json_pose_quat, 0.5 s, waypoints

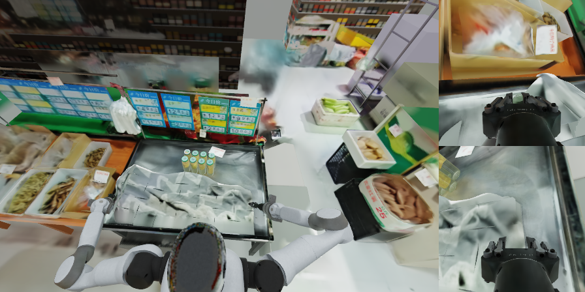R 463 -266 28, 43 38 -82, 0 -91 -42, 46. L 425 757 59, 52 35 -78, 85 -16 49, 21. Camera -54 -49 1323, 63 4 -77, 7 -100 1
{"right": {"position": [0.463, -0.266, 0.028], "rotation": [0.210, -0.953, 0.047, -0.213], "gripper": 0.046}, "left": {"position": [0.425, 0.757, 0.059], "rotation": [0.053, 0.688, 0.646, 0.326], "gripper": 0.021}}

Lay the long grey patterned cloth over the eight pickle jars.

{"right": {"position": [0.462, -0.272, 0.023], "rotation": [0.211, -0.953, 0.046, -0.214], "gripper": 0.019}, "left": {"position": [0.425, 0.757, 0.060], "rotation": [0.053, 0.688, 0.646, 0.325], "gripper": 0.000}}
